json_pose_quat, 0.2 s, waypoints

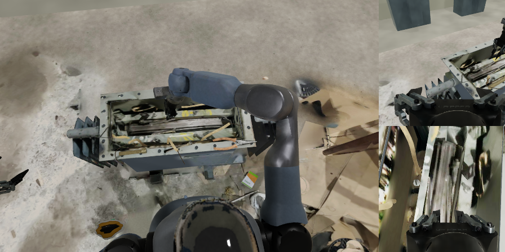R 522 89 630, -3 26 -97, 99 10 0, 27. L 300 569 909, 70 -39 -60, -49 -87 0, 103. Camera 85 34 1658, 34 -4 -94, -12 -99 0
{"right": {"position": [0.522, 0.089, 0.630], "rotation": [0.097, -0.665, -0.736, -0.087], "gripper": 0.027}, "left": {"position": [0.300, 0.569, 0.909], "rotation": [0.112, 0.866, -0.227, 0.431], "gripper": 0.103}}

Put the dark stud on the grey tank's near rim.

{"right": {"position": [0.527, 0.092, 0.628], "rotation": [0.093, -0.670, -0.731, -0.088], "gripper": 0.028}}
